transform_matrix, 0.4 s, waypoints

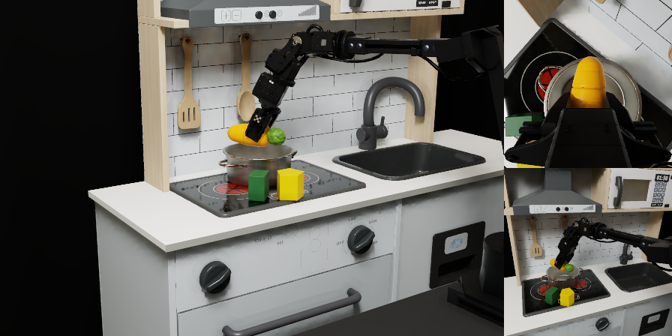R 400 168 92, 35 30 -89, 62 -78 -2, 36. Camera -551 849 355, 79 -55 -27, -58 -82 0
matrix: 0.703 0.620 0.349 0.400 0.545 -0.784 0.296 0.168 0.457 -0.018 -0.889 0.092; gripper: 0.036

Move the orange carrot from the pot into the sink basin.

matrix: 0.803 0.444 0.397 0.377 0.394 -0.896 0.204 0.010 0.447 -0.007 -0.895 0.096; gripper: 0.000
